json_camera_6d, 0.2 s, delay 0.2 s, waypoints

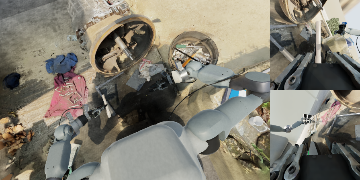R 94 -4 1054, -88 42 21, 3 -40 91, 49. L -197 100 1099, 73 -50 46, 57 7 -82, 22. Camera 1343, 0 -19 -98
{"right": {"position": [0.094, -0.004, 1.054], "rotation": [-0.466, -0.815, -0.344, 0.030, -0.403, 0.915], "gripper": 0.049}, "left": {"position": [-0.197, 0.100, 1.099], "rotation": [-0.378, -0.862, -0.338, 0.568, 0.073, -0.820], "gripper": 0.022}}

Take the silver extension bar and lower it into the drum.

{"right": {"position": [0.064, 0.062, 1.023], "rotation": [-0.346, -0.904, -0.252, 0.007, -0.271, 0.963], "gripper": 0.050}, "left": {"position": [-0.077, 0.079, 1.042], "rotation": [-0.482, -0.814, -0.323, 0.402, 0.123, -0.908], "gripper": 0.000}}
